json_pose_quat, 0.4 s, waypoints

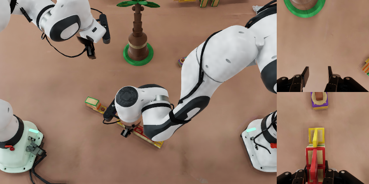R 32 36 41, 0 -1 -100, 86 -51 1, 32. L 337 215 163, 0 0 -100, -98 -21 0, 42. Camera -236 -6 1048, 40 2 -92, 0 -100 -2
{"right": {"position": [0.032, 0.036, 0.041], "rotation": [0.005, 0.869, 0.495, -0.002], "gripper": 0.032}, "left": {"position": [0.337, 0.215, 0.163], "rotation": [0.001, -0.777, 0.629, 0.002], "gripper": 0.042}}

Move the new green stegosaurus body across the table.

{"right": {"position": [0.035, 0.046, 0.091], "rotation": [0.005, 0.851, 0.525, -0.002], "gripper": 0.000}}
